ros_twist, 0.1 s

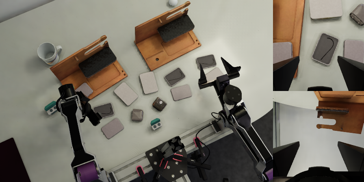R 234 -321 187, 98 -17 -14, 16 98 -11, 89. L 302 193 96, 9 -37 -92, -98 -22 -1, 75. Camera -22 148 1407, 23 -11 -97, -44 -90 0

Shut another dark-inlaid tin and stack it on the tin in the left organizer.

right_twist: {linear: {x: 0.000, y: 0.000, z: 0.000}, angular: {x: 0.00, y: 0.00, z: 0.00}}
right_gripper: {position: 0.089}
left_twist: {linear: {x: -0.234, y: -0.066, z: -0.072}, angular: {x: -0.29, y: -0.04, z: -0.16}}
left_gripper: {position: 0.076}
